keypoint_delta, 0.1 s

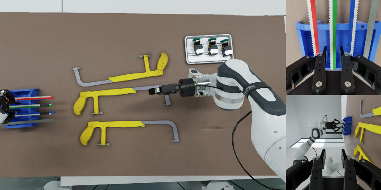R 48 718 79, -99 0 -11, 0 100 0, 36. L -534 810 20, -1 100 1, 5 1 -100, 28. Camera 889, 2 100 9, 100 -2 0

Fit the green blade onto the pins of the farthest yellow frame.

R500500500500505500500496500 L500500501501500526503500469
